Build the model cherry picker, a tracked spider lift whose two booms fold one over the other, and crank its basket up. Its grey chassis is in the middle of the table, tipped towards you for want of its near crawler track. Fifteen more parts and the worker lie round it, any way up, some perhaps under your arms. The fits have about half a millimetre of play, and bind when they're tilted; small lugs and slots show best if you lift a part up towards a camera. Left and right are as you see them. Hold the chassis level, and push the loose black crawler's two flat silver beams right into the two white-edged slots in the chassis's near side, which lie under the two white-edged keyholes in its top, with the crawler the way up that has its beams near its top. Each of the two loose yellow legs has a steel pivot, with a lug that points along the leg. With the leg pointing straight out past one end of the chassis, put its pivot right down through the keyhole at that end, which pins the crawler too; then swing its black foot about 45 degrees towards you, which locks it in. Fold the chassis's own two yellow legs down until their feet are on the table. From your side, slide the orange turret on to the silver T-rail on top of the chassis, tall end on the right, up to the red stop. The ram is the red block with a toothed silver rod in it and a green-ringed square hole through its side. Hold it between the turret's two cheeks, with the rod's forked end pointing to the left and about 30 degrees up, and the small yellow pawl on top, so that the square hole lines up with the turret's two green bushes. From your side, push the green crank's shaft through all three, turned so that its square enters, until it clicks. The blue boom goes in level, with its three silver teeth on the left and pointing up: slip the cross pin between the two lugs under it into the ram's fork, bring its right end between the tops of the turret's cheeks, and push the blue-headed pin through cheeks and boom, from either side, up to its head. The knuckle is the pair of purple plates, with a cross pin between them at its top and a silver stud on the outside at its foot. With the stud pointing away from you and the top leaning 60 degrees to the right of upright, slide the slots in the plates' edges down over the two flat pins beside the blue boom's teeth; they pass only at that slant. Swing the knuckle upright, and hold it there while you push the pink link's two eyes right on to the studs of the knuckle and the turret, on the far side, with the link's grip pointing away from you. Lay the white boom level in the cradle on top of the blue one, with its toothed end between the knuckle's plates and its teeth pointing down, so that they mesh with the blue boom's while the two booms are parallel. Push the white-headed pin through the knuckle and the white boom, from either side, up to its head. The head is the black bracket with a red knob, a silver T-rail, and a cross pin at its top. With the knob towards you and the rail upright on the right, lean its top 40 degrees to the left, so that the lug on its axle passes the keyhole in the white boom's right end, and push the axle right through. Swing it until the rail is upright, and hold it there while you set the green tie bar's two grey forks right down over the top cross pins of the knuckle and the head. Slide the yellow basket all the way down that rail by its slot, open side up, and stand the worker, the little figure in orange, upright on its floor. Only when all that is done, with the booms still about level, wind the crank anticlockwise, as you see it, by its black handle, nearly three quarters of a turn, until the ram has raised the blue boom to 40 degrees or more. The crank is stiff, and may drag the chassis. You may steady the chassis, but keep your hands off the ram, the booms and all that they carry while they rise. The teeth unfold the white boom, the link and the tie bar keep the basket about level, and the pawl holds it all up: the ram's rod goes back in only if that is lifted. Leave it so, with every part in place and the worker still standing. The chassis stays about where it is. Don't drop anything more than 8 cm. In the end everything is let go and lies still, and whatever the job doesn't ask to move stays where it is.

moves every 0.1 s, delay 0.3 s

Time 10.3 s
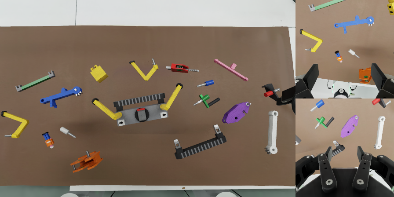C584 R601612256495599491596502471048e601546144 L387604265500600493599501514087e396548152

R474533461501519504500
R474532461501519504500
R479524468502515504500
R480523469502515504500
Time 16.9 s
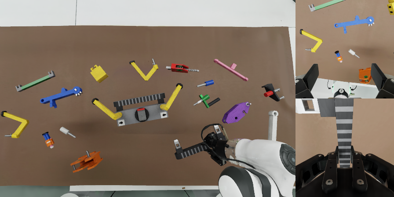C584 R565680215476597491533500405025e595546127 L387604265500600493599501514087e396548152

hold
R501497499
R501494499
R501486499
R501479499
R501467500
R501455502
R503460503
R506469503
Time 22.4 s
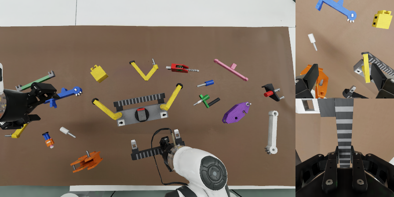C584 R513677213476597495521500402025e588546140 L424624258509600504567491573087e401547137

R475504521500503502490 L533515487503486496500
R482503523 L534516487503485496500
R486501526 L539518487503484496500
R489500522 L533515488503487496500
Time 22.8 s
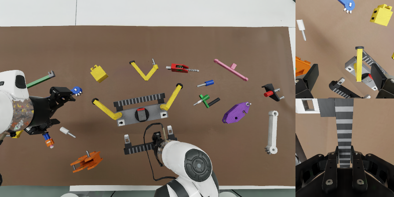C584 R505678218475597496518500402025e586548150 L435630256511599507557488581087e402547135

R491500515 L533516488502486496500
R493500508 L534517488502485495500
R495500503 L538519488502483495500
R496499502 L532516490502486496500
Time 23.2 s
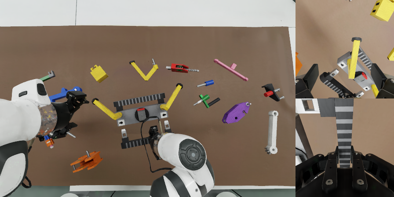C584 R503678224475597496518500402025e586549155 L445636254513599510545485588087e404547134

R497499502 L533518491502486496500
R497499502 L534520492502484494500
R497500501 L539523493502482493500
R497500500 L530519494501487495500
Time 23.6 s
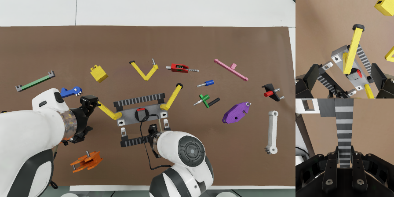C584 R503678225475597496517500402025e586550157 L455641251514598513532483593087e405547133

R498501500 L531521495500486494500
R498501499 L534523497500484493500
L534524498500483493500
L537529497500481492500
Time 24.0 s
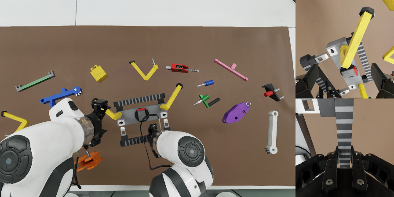C584 R502678225475597496517501401025e586550157 L464647249516597517518480596087e407547134

L535530498500479491500
L527525500500482493500
L519525503500488495500
L512523506500492497500
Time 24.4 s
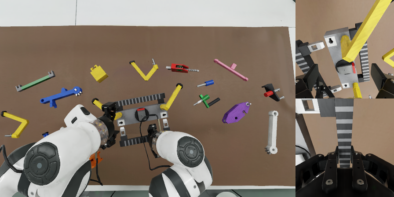C584 R502678225474597496517501401025e586550157 L474654247519596521498479598087e408547138

L508521508500495498500
L507520508500496499500
L506517507501497499500
L506513506501497499500
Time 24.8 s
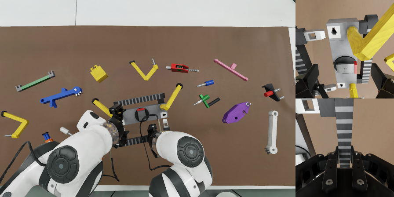C584 R502678225474597496517501401025e586550157 L479661247522595522488481597087e409548144

L506511506
L506510505
L506510505
L506509505501498499500
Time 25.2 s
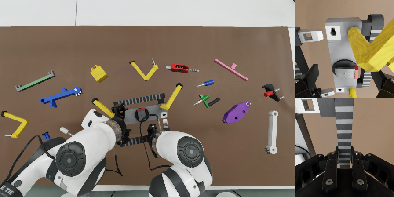C584 R502678225474597496517501401025e586550157 L480666248522595522486481597087e409548149

L505507505
L504504505
L503502504
L503500504
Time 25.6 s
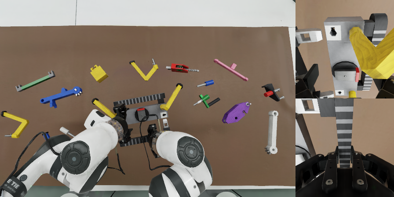C584 R502678225474597496517501401025e586550157 L481668248522595522485481597087e409549151

L503500504
L503500504
L502500503
L502501503
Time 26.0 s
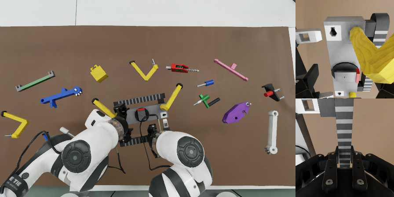C584 R502678225474597496517501401025e586550157 L481669249522595522485481597087e409549152

L501500502
hold
hold
hold
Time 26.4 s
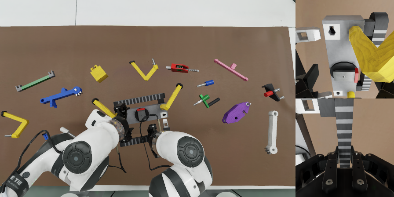C584 R502678225474597496517501401025e586550157 L481669249522595523484480597087e409549153

L503508502
L504516504
L505521505
L506522505
L505519505
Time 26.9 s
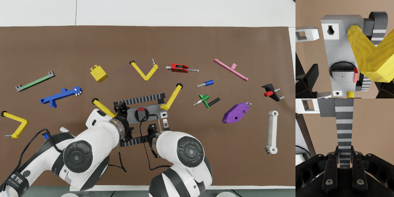C584 R502678225474597496517501401025e586550157 L482670250521595524484479596087e409550155

L504515505
L502511505
L501509505
L501509504
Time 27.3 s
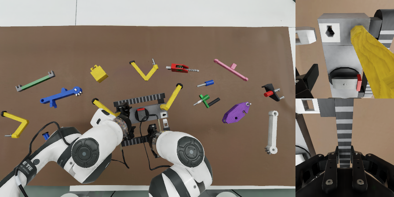C584 R502678225474597496517501401025e586550157 L484676250522595523484480597087e408551161

L502509503
L502507502
L502504501
L502502500
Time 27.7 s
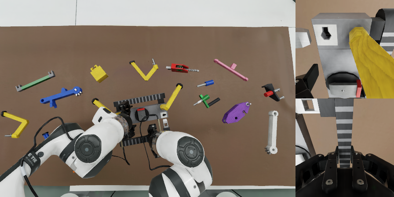C584 R502678225474597496517501401025e586550157 L484679252522595523484480597087e408553165

hold
hold
hold
L500500500500500501460
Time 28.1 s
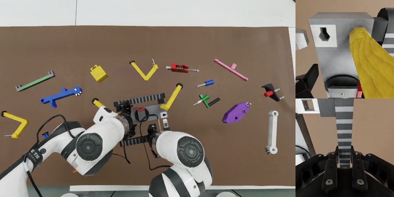C584 R502678225474597496517501401025e586550157 L484680252523595523484481597087e408553166

L499500500500500501460
L499499500500499501460
L498498498500499500460
L498498498500499500460
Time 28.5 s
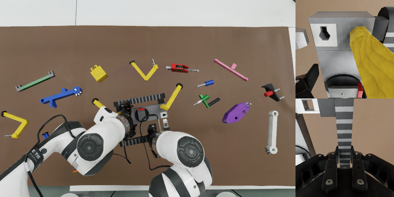C584 R502678225474597496517501401025e586550157 L485680252522595523484480597070e408553166

L498498498500499500460
L498498498500499500460
L498498498
L498498498
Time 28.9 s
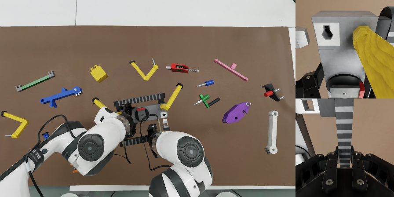C584 R502678225474597496517501401025e586550157 L485680252522595523484480597069e409553166

L498498498
L498498498
L498497499497499500490
L498495499495499499490
L498494500492500499490
L497493500490500499490
L497493501489500499490
L497493501489500499490
L498493502488501499490
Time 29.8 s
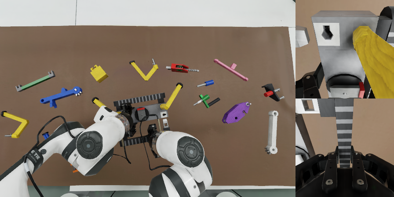C584 R502678225474597496517501401025e586550157 L485679252523595519483484597069e408553166

L498493502488501499490
L498492502488501498490
L498492502488501498490
L498494501490501498490
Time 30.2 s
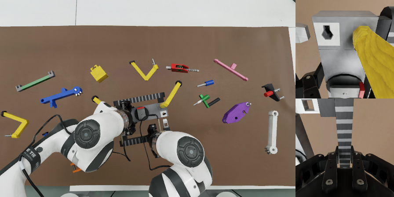C584 R502678225474597496517501401025e586550157 L485678252524596511482493598069e408554167

L498495500493501499490
L498496500495501499490
L498496499496501498490
L498496499496501498490
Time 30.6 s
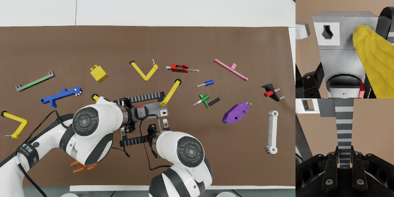C584 R502678225474597496517501401025e586550157 L484677253524597505482499598069e407554169

L498497499496501499490
L498497499
L498498499
L499498499
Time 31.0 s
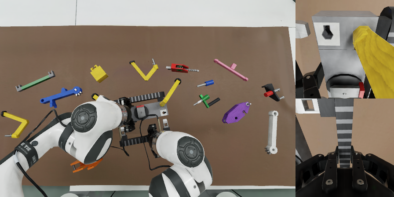C584 R502678225474597496517501401025e586550157 L484677253526597503482502598069e407555170

L499499499
L499499499
L499499499
L499499499
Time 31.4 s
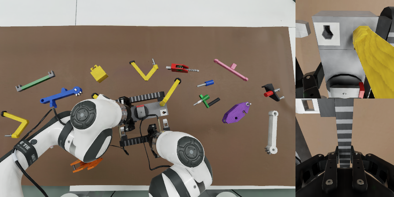C584 R502678225474597496517501401025e586550157 L484676253526597501482503598069e406555170

hold
hold
hold
hold
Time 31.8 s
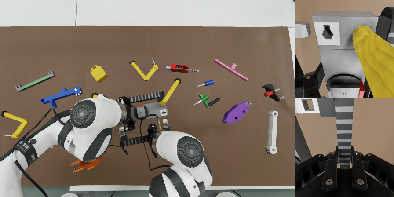C584 R502678225474597496517501401025e586550157 L484676253526597501483504598069e406555170

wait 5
R499501502
R498502504
R497504505499500501490
R496505507
R496505507
R496505507
R495505506
R495505506
R495505505
R495505504
R495504503
R497502502
hold
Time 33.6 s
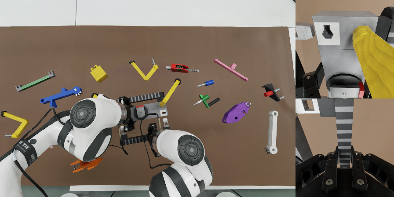C584 R502679227474596496516500401025e586550159 L484676253525597500483504598068e406555170

hold
R501498499
R501498498
R501498498
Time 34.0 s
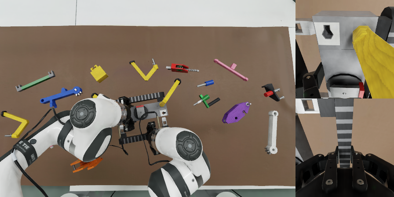C584 R500680227473596495517500401025e585551161 L484676253525597500483504598068e406555170

R501498498
R501498498
R501498498
R501498498
R501499498
R502499498
R502499499
R502499499
R502499499
R502499499
R502499499
R502500499
R502500499
R502501498
R502501499
hold
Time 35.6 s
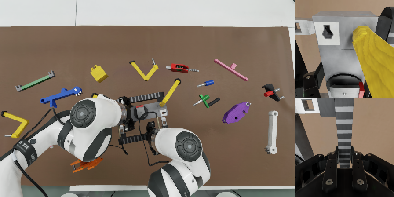C584 R500679227473596496517500401025e585551160 L484676253525597500483504598068e406555170

hold
hold
hold
hold
hold
hold
hold
hold
R500500500
R499500499500501501490
R499500499
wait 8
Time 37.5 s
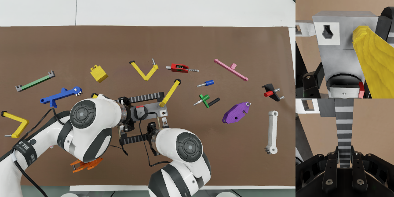C584 R501680227474596496517500401025e585551160 L484676253525597500483504599068e406555170

hold
hold
R499501502
R498501504
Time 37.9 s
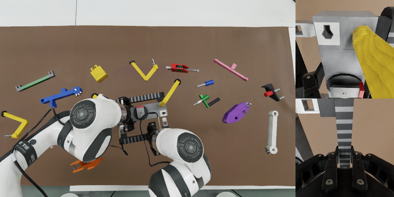C584 R501680227473596496516500401025e585551160 L484676253525597500483504599068e406555170

R498501505
R498501507
R498501508
R498501509
R498501510
R497501511
R497502511
R497502510
R497502509
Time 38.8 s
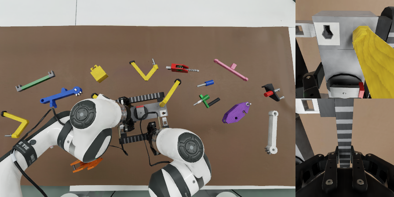C584 R501679228473596496516501401025e585551160 L484676253525597501483504599068e406555170

R497503508
R497503508
R497503508
R497503507
R497504506
R497504506
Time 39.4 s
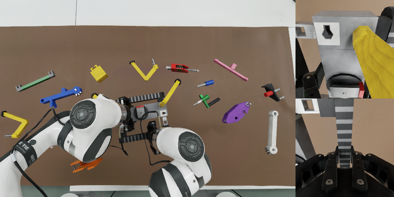C584 R501679229472596497515501401025e586551160 L484676253525597501483504599068e406555170

R497503506
R497502504
R499501499
R501500496
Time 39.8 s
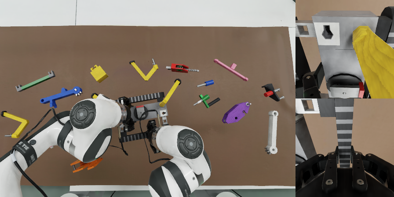C584 R500680230473596496517501401025e585551162 L484676253525597501483504599068e406555170

R501500494
R501500494
R501500494
R501500494
